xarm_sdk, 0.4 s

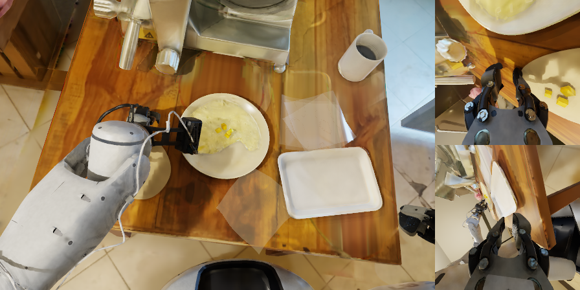R 248 -267 59, 57 64 -52, -39 -34 -85, 15. L 460 269 21, 60 -9 -80, -79 13 -60, 21. Camera 151 197 698, 36 -12 -93, -4 -99 11
right.set_servo_cartesian([248.3, -267.1, 59.1, -121.1, 3.1, -43.3])
right.set_gripper_position(107)
left.set_servo_cartesian([459.8, 268.8, 20.8, -143.0, 0.2, -99.3])
left.set_gripper_position(146)

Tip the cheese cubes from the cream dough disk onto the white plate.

right.set_servo_cartesian([243.9, -271.2, 81.3, -121.3, 3.1, -43.1])
right.set_gripper_position(111)
left.set_servo_cartesian([460.6, 267.8, 14.8, -142.9, 0.1, -99.3])
left.set_gripper_position(141)
